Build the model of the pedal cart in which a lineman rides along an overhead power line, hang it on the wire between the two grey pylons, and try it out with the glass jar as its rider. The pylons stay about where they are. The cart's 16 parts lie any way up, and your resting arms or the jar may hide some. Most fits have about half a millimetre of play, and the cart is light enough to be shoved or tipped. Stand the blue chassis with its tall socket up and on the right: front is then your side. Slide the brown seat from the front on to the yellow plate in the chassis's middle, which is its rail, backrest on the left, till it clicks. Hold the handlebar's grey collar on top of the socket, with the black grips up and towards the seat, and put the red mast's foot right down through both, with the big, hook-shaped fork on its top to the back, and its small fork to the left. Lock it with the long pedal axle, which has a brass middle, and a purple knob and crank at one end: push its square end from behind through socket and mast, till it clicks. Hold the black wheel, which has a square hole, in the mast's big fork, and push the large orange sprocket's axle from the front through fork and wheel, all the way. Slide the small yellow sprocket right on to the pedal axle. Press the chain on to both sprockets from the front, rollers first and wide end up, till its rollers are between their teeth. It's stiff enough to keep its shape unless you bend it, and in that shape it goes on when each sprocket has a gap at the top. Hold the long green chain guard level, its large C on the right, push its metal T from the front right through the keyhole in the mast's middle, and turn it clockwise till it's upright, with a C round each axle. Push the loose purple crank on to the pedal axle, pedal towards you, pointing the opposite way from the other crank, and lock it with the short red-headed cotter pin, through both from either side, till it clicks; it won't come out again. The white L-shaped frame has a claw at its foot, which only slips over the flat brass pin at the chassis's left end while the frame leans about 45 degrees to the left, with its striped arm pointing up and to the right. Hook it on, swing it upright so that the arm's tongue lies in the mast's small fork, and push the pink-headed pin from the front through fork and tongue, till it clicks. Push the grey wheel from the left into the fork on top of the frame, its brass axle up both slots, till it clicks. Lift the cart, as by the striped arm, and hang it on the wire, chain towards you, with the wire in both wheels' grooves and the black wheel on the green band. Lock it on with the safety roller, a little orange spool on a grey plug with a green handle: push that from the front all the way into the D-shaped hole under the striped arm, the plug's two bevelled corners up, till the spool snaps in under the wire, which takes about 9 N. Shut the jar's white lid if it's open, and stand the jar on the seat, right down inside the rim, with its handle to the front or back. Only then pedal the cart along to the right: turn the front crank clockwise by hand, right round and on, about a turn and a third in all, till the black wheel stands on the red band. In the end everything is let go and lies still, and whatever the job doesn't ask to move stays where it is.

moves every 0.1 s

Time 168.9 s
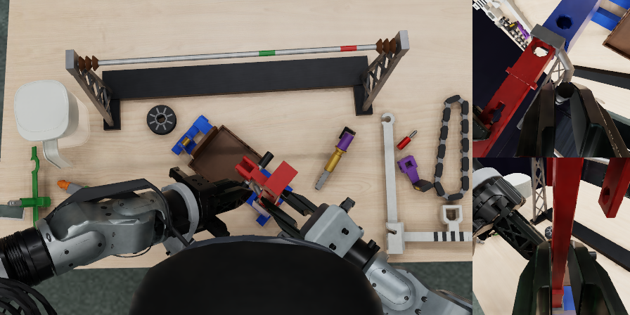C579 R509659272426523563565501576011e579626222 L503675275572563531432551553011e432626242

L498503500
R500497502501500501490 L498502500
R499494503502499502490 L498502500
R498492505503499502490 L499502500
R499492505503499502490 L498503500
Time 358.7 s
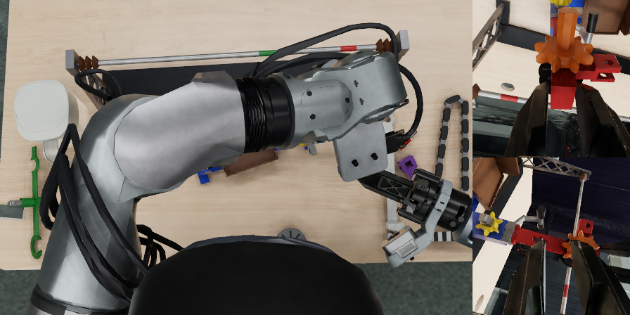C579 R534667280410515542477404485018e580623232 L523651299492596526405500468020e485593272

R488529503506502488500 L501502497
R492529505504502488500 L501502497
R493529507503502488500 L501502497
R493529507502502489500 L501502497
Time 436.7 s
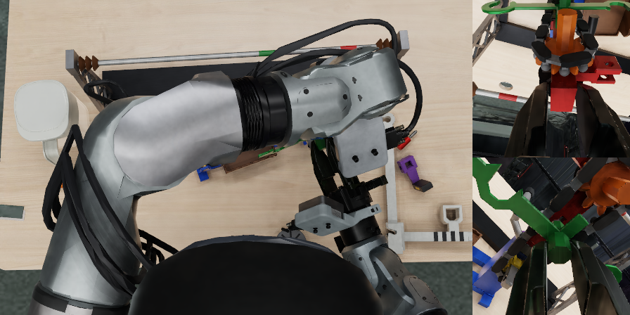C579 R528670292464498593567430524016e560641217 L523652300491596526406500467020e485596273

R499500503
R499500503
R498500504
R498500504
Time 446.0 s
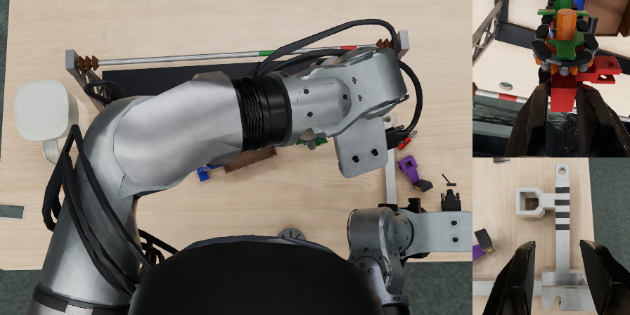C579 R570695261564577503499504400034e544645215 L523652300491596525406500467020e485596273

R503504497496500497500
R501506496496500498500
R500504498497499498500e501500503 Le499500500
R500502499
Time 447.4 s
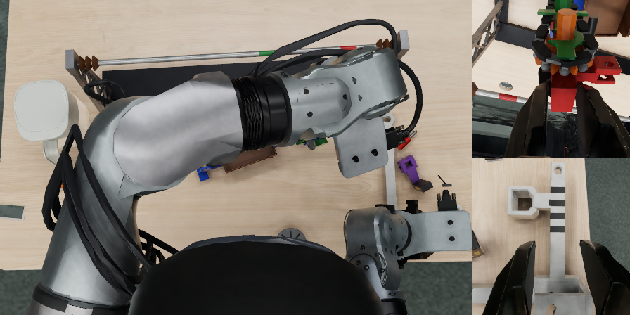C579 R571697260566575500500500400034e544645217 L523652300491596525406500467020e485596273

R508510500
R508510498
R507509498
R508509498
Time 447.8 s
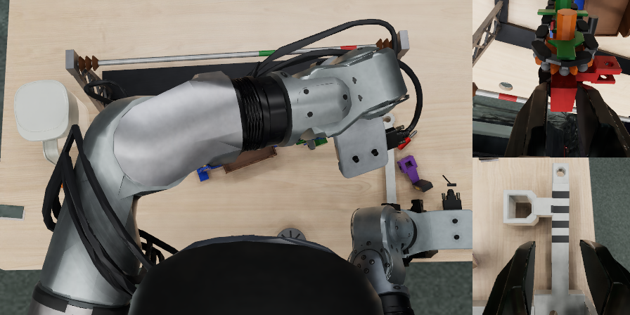C579 R574701260566575499500499400034e545646219 L523652300491596525406500467020e485596273

R506508498
R506508499
R506507499
R505506499
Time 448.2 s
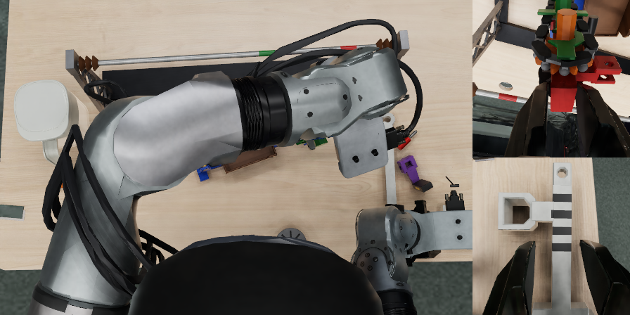C579 R576703260566575499500499400034e545646220 L523652300491596525406500467020e485596273

R504505498
R504504499
R503503499
R502502499
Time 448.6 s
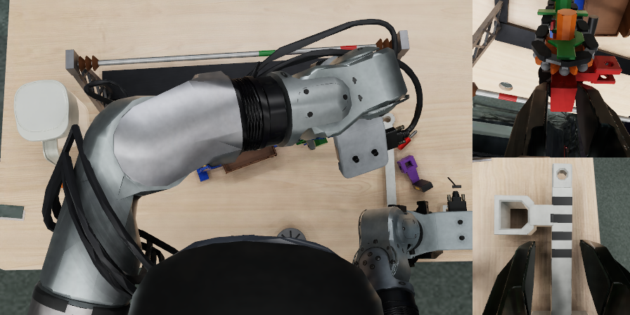C579 R577704260566575499500499400034e546646220 L523652300491596525406500467020e485596273

R501501499500501500466
R500501499500501501466
R500501499500501501481
R500501499500501501487
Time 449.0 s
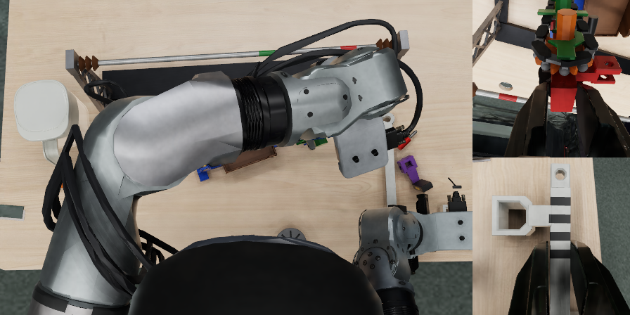C579 R577704260566575499499499400014e546646220 L523652300491596525406500467020e485596273

R500501499500501501487
R500501499500501501487
hold
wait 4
R500496500
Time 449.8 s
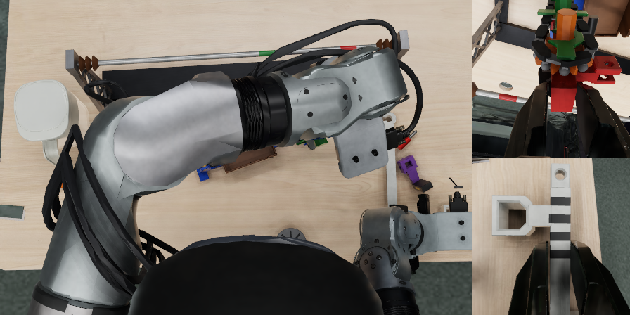C579 R577704260565576498498499400014e546646220 L523652300491596525406500467020e485596273

R500491500
R500484500
R500479502
R499480503
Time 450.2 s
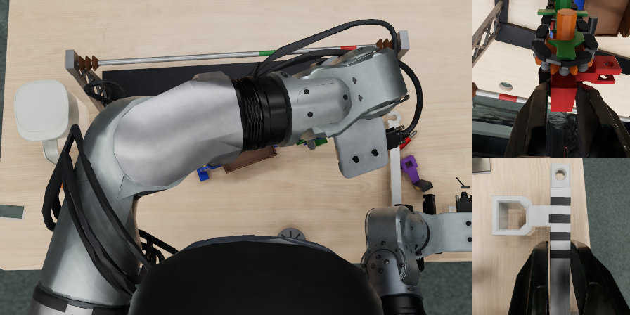C579 R577699259565576497498498400014e547645217 L523652300491596525406500467020e485596273

R499482503
R498486500503495500490
R497488498504491501490
R494487498506485502490
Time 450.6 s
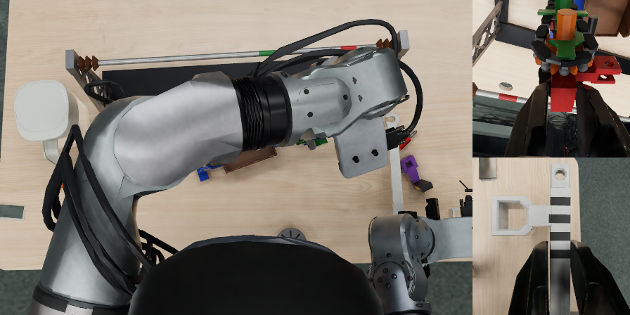C579 R577695258565576503504500400014e549644212 L523652300491596525406500467020e485596273

R492485500507480503490e504489469
R490484500508478503490e505486468
R489484502508477502490
R491483503509477500490
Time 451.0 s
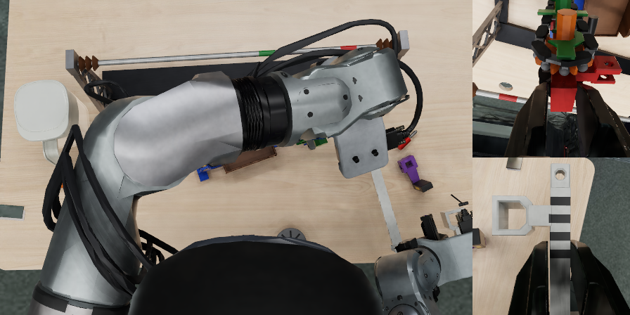C579 R575690256559577524530508405014e552639201 L523652300491596525406500467020e485596273

R488485502508477501490
R489486502507478500490
R489487504507478499490
R489489505507478497490
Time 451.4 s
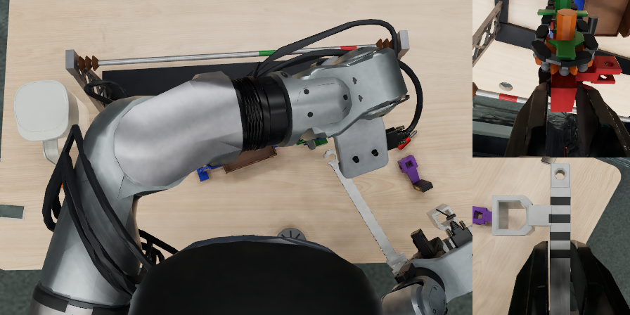C579 R572687256550575543551514415014e556633195 L523652300491596525406500467020e485596273

R489490505507478496490
R490491506506478495490
R490492507506478494490
R489495509505478493490
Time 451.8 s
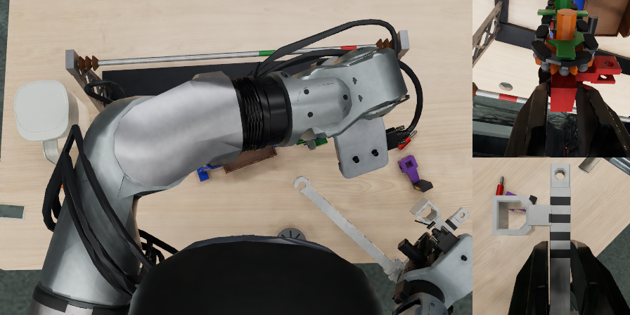C579 R567684259538569562575516436014e560628192 L523652300491596525406500467020e485596273

R489497510503479492490
R489502511501479490490
R488504515500479490490e504505508
R486512520498479490490e503512516
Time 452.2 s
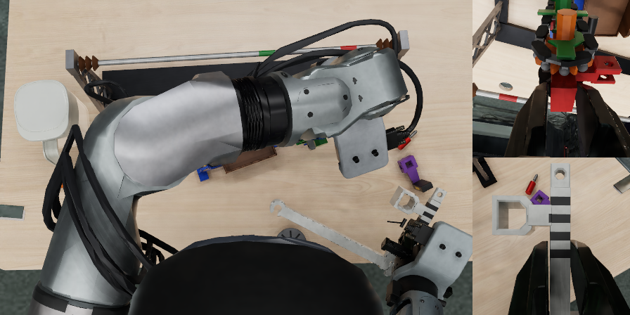C579 R562685265527564572590508458014e563629196 L523652300491596525406500467020e485596273

R485516524496480489490
R485522526493484492490
R486524521491488495490
R489524516491492497490
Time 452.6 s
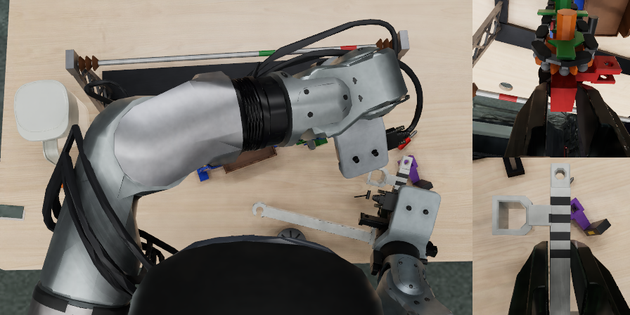C579 R557691276519566572597498476014e564635205 L523652300491596525406500467020e485596273

R491520512492495499490
R493517510493497500490
R495514508495498501490
R495512506496499502490
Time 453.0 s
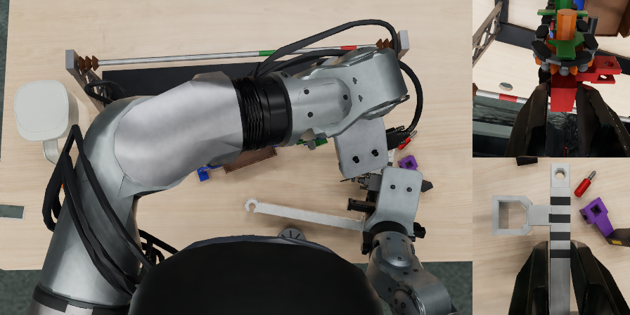C579 R554697280516571568598496481014e563639212 L523652300491596525406500467020e485596273

R497509505497500502490
R497507505497500502490
R498504504
R498504505
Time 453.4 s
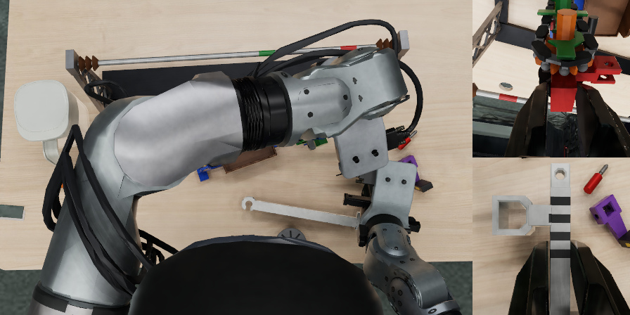C579 R553699281514574566598497482014e562640215 L523652300491596525406500467020e485596273

R498504506499500501490
R498505507499500502490
R499503504
R500502502
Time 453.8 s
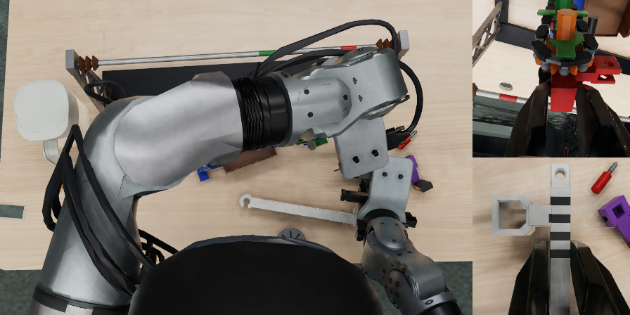C579 R552701283512575565599498483014e562640217 L523652300491596525406500467020e485596273

R500499502
R500499503
R500498503
R501498503
R501498503
R501498503
R501498503
R501498503
R501498503
R500498502
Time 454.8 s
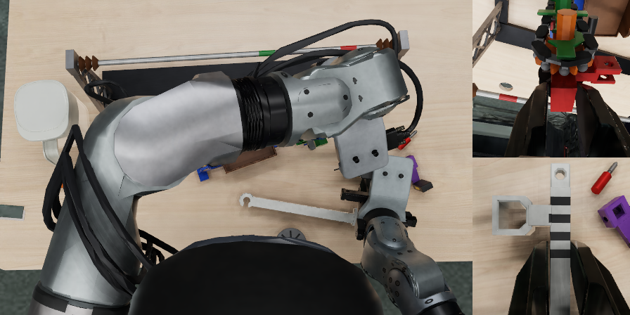C579 R552701283512575565598499483014e562641217 L523652300491596525406500467020e485596273

hold
hold
R499502501
R499505501
R500507501
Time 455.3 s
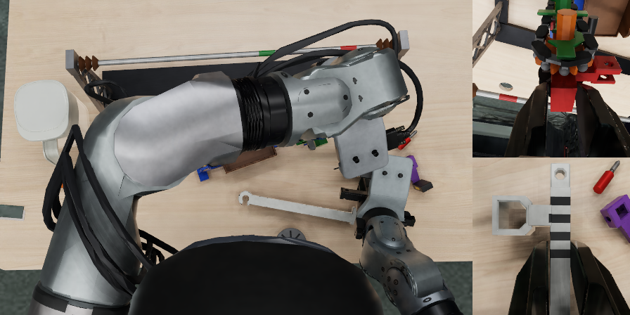C579 R552702283512575565598500482014e561641218 L523652300491596525406500467020e485596273

R501508500499500500490
R500507500
R500506500
R500504500
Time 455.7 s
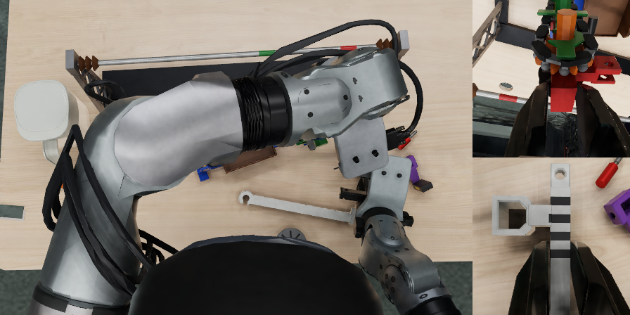C579 R552704283512576564598500481014e560641218 L523652300491596525406500467020e485596273

R500502500
hold
hold
hold
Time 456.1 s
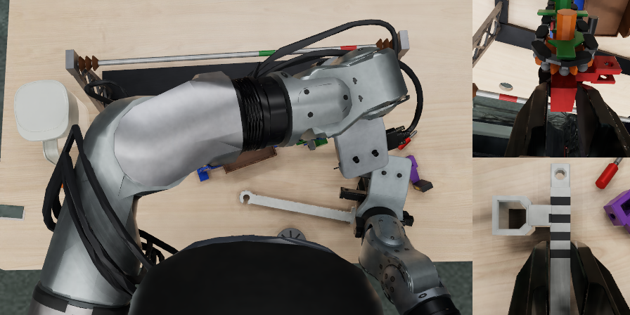C579 R552704283512576564598500481014e560641219 L523652300491596525406499467020e485596273

hold
hold
hold
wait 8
R499500500500500500519
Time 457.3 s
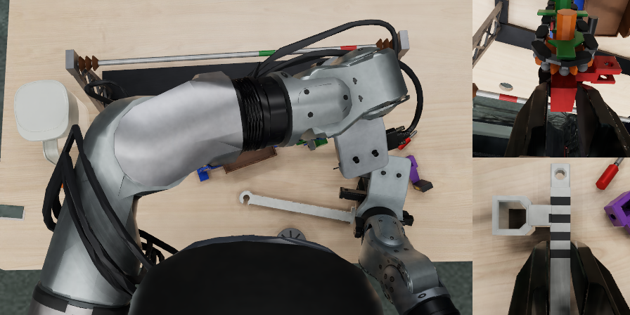C579 R552704283512576564598500482016e560641219 L523652300491596525406499467020e485596273

R499500500500500500519
R500499500500500500514
R502498501
R502498502
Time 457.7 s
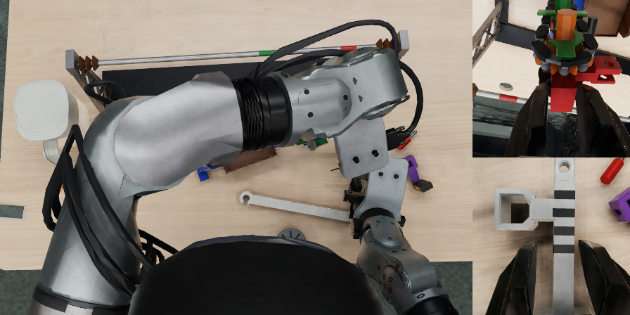C579 R552705283512576563598500482031e560642219 L523652300491596525406499467020e485596273

R502498502
R502498502
R502497502
R502496501
R502493498
R501490496
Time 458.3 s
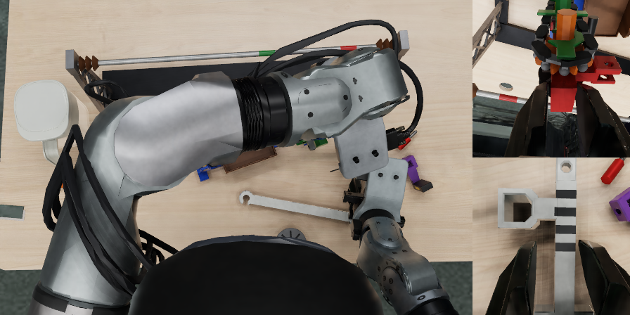C579 R551704283511576564598500483031e560641218 L523652300491596525406499467020e485596273

R501486492
R499482490
R499483491
R499485493
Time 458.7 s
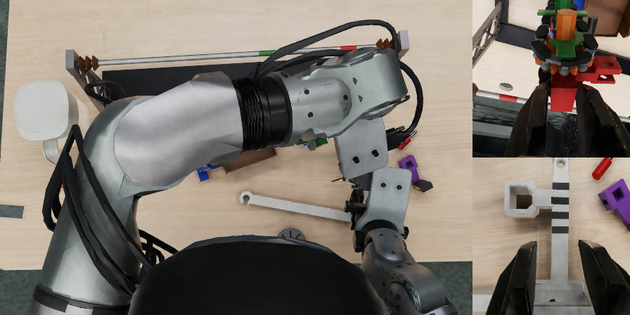C579 R551699278512576564598499483031e562639213 L523652300491596525406499467020e485596273

R504486500504498498500
R509485505506495495500
R513480510509491491500
R516476513510488487500
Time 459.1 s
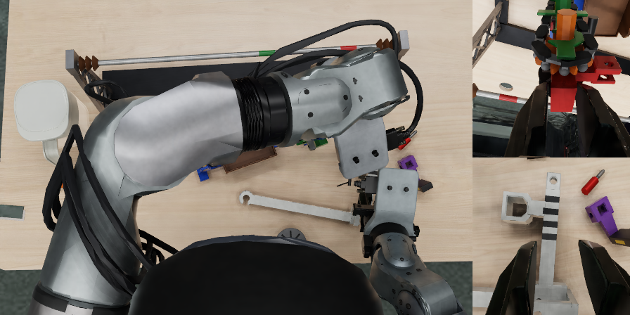C579 R554695279512572569599493490031e566637212 L523652300491596525406499467020e485596273

R516474515511486485500
R514474515511486485500
R512475515511486485500
R511475514510486484500
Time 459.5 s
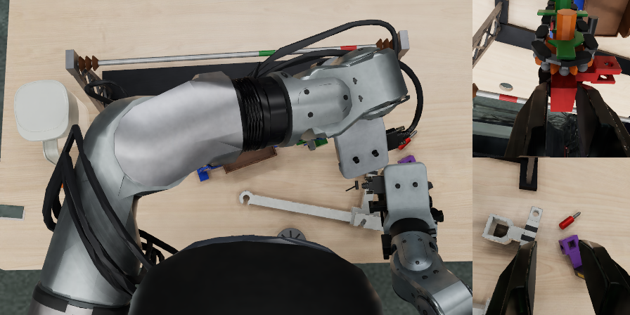C579 R558688284511563577597478504031e571633213 L523652300491596525406499467020e485596273

R510476513509486484500
R508476514509486484500
R506477514510486484500
R505477514510486483500
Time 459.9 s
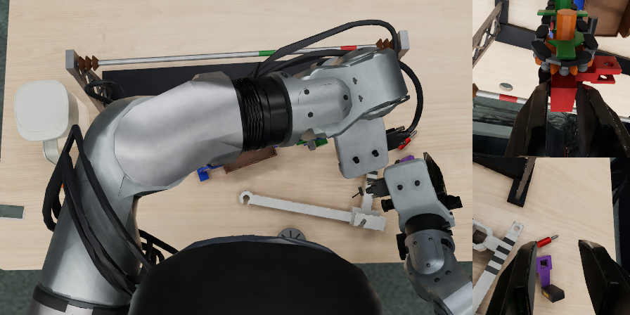C579 R562681287509553584588456519031e575629215 L523652300491596525406499467020e485596273

R504478513509486483500
R503478513508485483500
R502480512508485483500
R501481511507485483500e506492503
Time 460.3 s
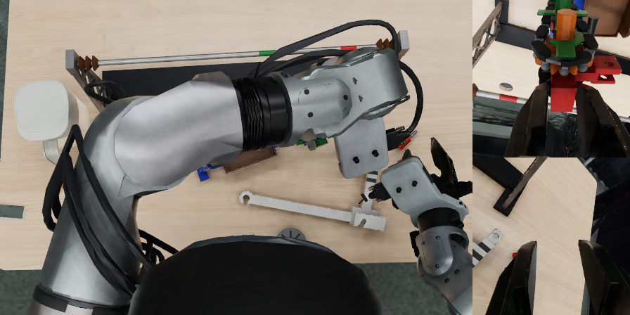C579 R563676290504546589574439528031e578626217 L523652300491596525406499467020e485596273

R500483509507486483500e505493503
R502482509507486482500
R502484508506486481500
R499486508506485482500
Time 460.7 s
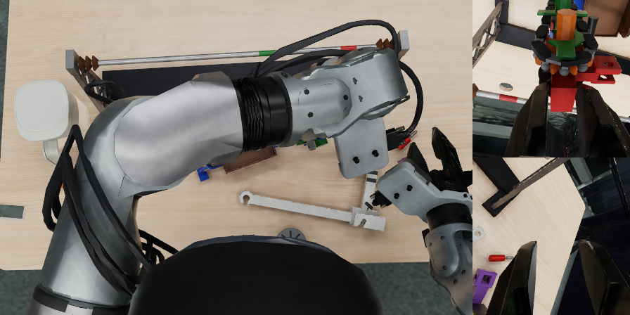C579 R562671293496541591552423537031e581623219 L523652300491596525406499467020e485596273

R498488507505485482500
R498489506505485482500
R499491504504485481500
R499492504504485481500
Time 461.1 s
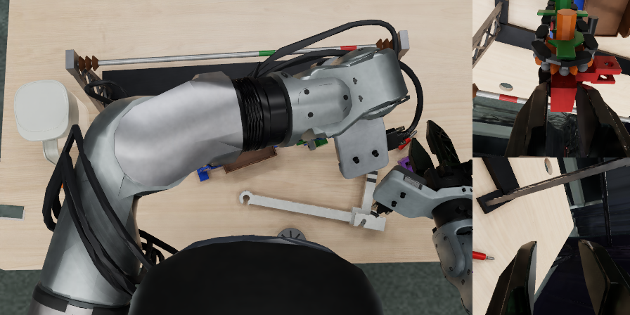C579 R560669294487539591527413541031e583619221 L523652300491596525406499467020e485596273

R500493503504485481500
R499495503504485481500
R500496502503485481500
R500497502503485481500
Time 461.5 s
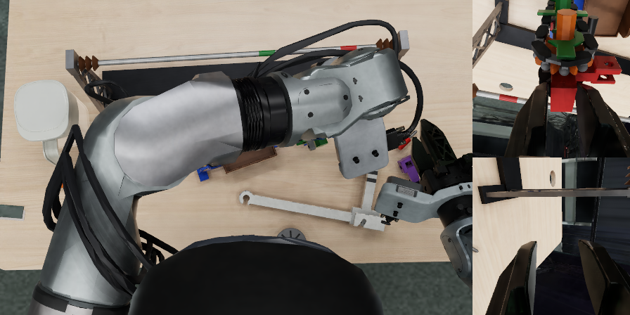C579 R559669294480540589504409542031e584617224 L523652300491596525406499467020e485596273

R501498501502485481516
R500499500502485481516
R501501500502485481508
R501502500502485481500
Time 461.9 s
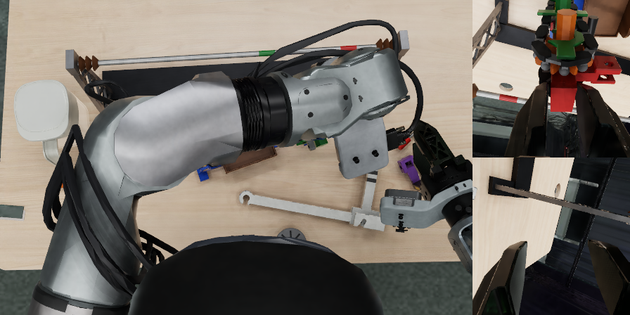C579 R558670293472545585474412539047e585614226 L523652300491596525406499467020e485596273

R502503499501485481500
R501504498501485482500
R502505498501485482500
R503506498501484481500
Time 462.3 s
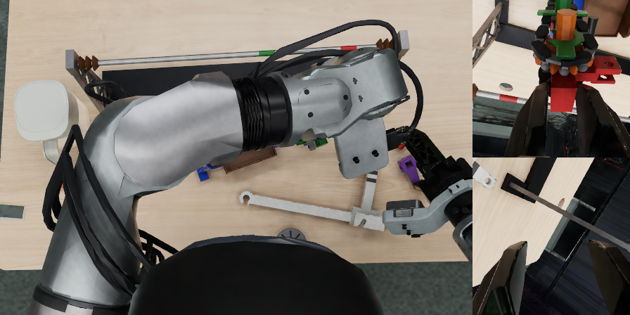C579 R557672292468551580453418533047e585613228 L523652300491596525406499467020e485596273

R504507497500484481500
R505508497500484481500
R506509497500485482500
R507510496500485481500
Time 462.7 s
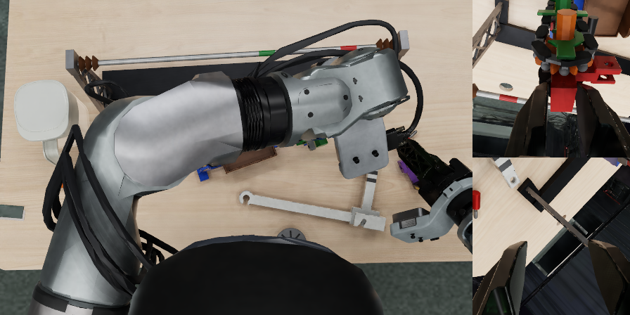C579 R557676290464558573432430522047e585612230 L523652300491596525406499467020e485596273

R508510496500484481500
R509511496500484481500
R510512497500484481500
R511513496500484481500
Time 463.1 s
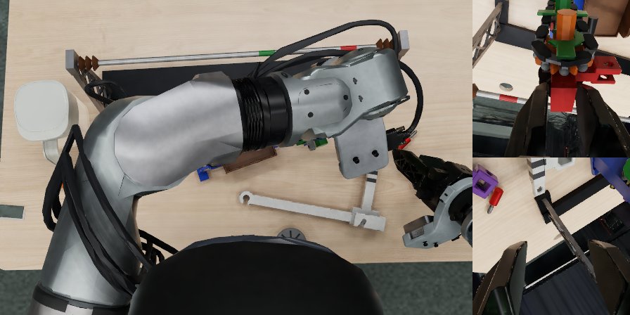C579 R559681288464567565414449505047e585612232 L523652300491596525406499467020e485596273

R511514496500484482500
R511514496500484482500
R512514497500484482500
R513514497500484482500
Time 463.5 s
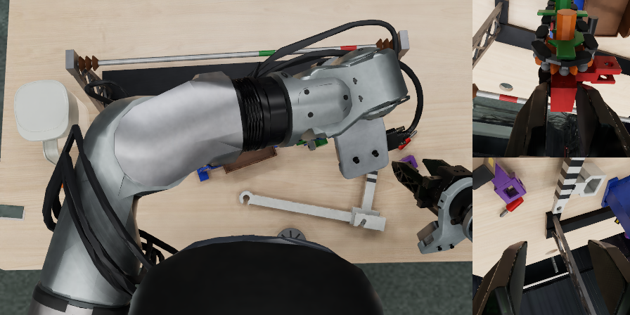C579 R560686286466574557407467487047e584613234 L523652300491596525406499467020e485596273

R515515496500484482500
R516515497500485483500
R513509499501490488500
R512507499501491490500
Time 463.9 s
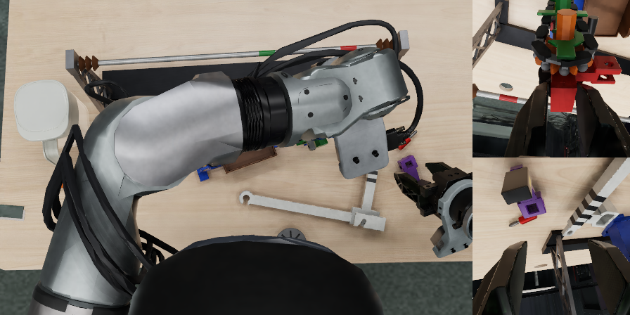C579 R563692284469580552406482471047e583615236 L523652300491596525406499467020e485596273

R512506500501492490500
R512506502501492490500
R511505502501493491500
R512505501501494492500
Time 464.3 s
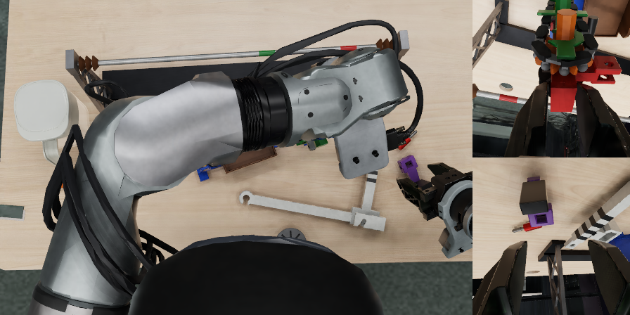C579 R565694283471582549408490462047e583616237 L523652300491596525406499467020e485596273

R512505501501494492500e498498511
R511503503502495494500e498496512
R510502501501497495500
R512504497500499495500
